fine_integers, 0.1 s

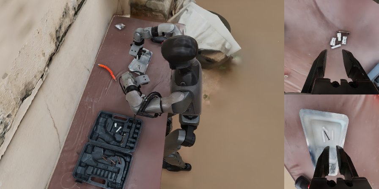R 281 -296 74, 2 17 -99, 98 -22 -1, 14. L 219 -47 58, -33 -18 -93, -49 87 1, 33. Camera 73 674 1119, 10 -55 -83, -98 -19 1
28084,-29596,7421,-23581,-18828,-1888,1366,21904,-4748,5822,7075,-26756,1233,3316

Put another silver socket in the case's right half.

28072,-29586,7397,-23569,-18837,-1880,1280,22095,-5392,5978,6201,-27249,1152,3396
